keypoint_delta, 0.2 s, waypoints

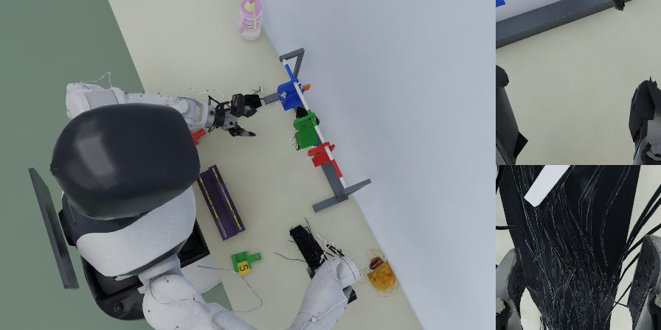R 269 1302 -51, 0 100 1, -88 0 -48, 69. L 26 1143 450, 94 34 -2, -3 0 -100, 70. Camera 1330, 1 97 25, 100 -1 0

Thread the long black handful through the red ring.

R500508500495501498503501502 L500500500500500496500500505
